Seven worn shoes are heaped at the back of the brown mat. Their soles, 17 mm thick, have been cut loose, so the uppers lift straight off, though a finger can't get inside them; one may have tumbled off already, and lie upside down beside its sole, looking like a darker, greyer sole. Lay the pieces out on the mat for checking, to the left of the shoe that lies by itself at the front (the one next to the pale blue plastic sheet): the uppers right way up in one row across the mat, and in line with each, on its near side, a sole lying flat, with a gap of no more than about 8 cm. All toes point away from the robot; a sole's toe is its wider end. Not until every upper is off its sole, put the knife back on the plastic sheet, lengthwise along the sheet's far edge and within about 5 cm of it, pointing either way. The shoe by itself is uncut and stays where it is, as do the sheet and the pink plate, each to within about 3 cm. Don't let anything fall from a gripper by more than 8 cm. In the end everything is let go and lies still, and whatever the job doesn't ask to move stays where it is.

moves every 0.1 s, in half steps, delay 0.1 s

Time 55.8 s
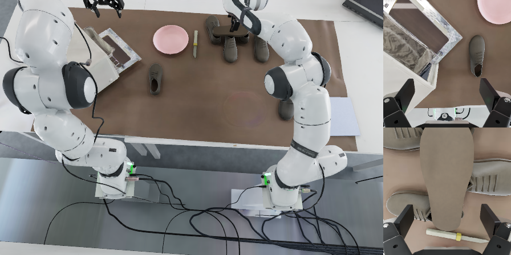C571 R547748479488599509506510401086e588680358 L412697440503600492600496493088e405641326

R475500514500498506500
R481492515502498504500
R487482515504496504500
R493478510
R498480506
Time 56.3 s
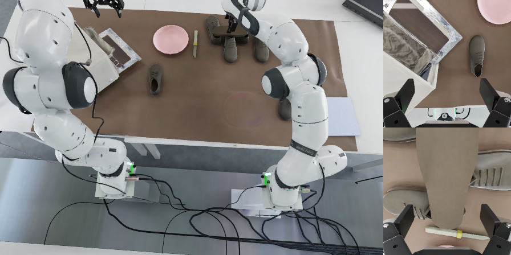C571 R544750480485599508506509401086e587683359 L412697440503600492600496493088e405641326

R502488502
R504496498
R504502498
R502504496
R502504496
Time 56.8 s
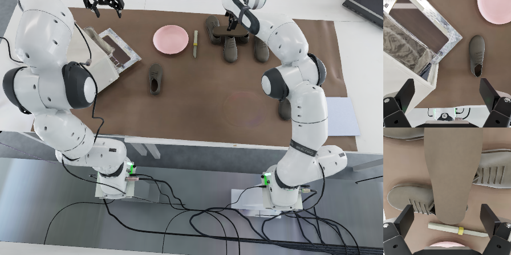C571 R544748481485598509507510401086e587684360 L412697440503600492600496493088e405641326

R502504496
R502504496
R502504496
R502502496
hold
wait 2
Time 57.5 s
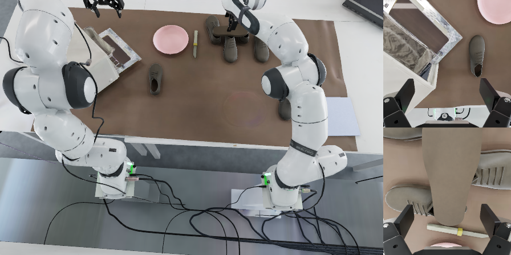C571 R544749481485599508507510401086e587683360 L412697440503600492600496493088e405641326

R500496500
R500496500
R500514498502502500500
R498530496
R498540494
R497540492
R495532492
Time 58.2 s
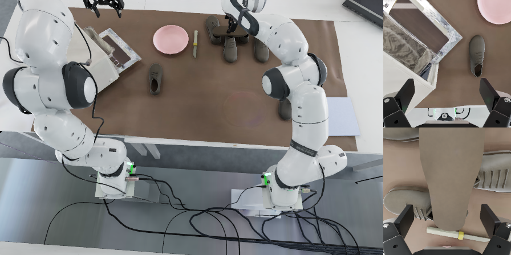C571 R544754481485598509507511401086e587682359 L412697440503600492600496493088e405641326

R496524494500502500500
R496518494
R496516496
R496516496
R496516496
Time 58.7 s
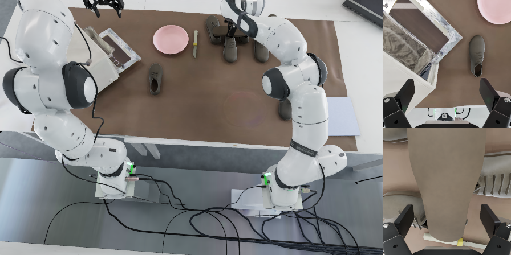C571 R544758480485598509506510401086e587682359 L412697440503600492600496493088e405641326

R496512498
R496506498
R494500498
R494498500
R494496500
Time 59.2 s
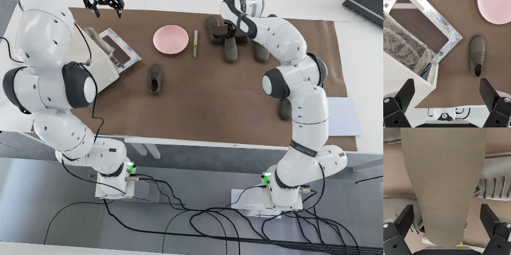C571 R544760480485598509506510401086e587682359 L412697440503600492600496493088e405641326

R496498500
R496498500
hold
hold
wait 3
R500500500500502500460
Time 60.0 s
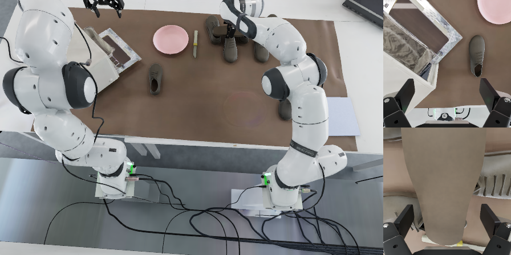C571 R544759480485598510506511401086e587682359 L412697440503600492600496493088e405641326

R500500500500502500460
R500500500500502500460
R500500498498502498460
R500502496498502498460
R500502496498502498460
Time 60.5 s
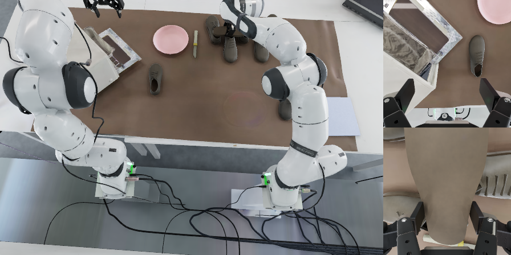C571 R544759480485598510506511401062e587682358 L412697440503600492600496493088e405641326

R500478496498502500460
R500454496
R500454498
R498458502
R498472506
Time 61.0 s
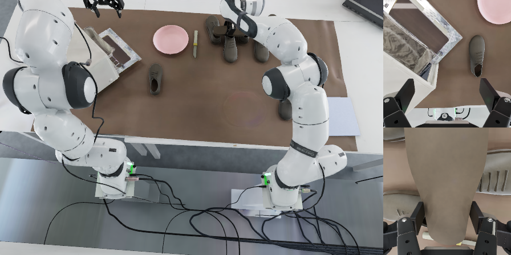C571 R544755479485599509505510401062e587681358 L412697440503600492600496493088e405641326

R499484508
R499490510
R499490510
R499492510
R499494510
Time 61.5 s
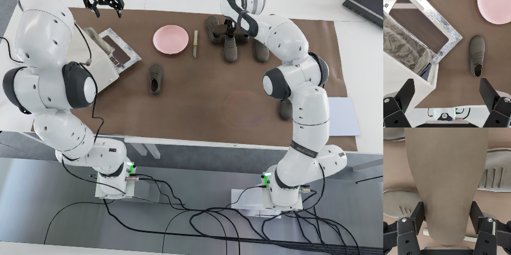C571 R544753479485598509505510401062e587680358 L412697440503600492600496493088e405641326

R501500508
R501504508
R502506506
R502504504
hold
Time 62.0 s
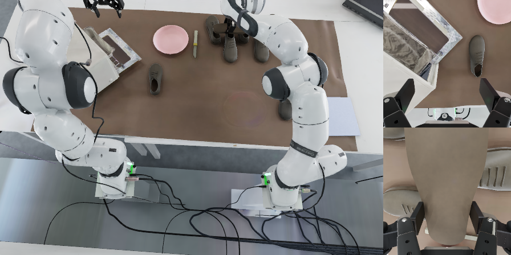C571 R543753480485598510505510401062e587681358 L412697440503600492600496493088e405641326

hold
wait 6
R480504473
R463508450500498500490
R449512431500496498490
R442510414500488498490
